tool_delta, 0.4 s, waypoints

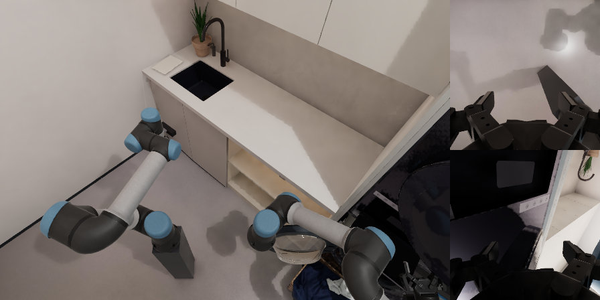R 746 1037 222, -6 -37 93, -99 14 -1, 85. L -318 1046 735, -2 100 -2, 76 0 -65, 85. Camera 2114, 0 81 59, 100 0 0

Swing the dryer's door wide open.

R501495502 L500500500
